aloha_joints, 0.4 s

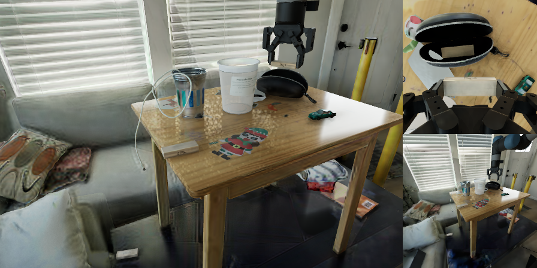R joints -197 -71 102 -121 -90 61, 589 -38 120, 0 0 -100, -98 -21 0, 72. Camera 154 596 280, 71 -53 -46, -61 -79 -4
[-3.434, -1.236, 1.779, -2.116, -1.569, 1.070, 0.84]

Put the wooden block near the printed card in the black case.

[-3.497, -1.118, 1.633, -2.084, -1.567, 0.880, 0.62]
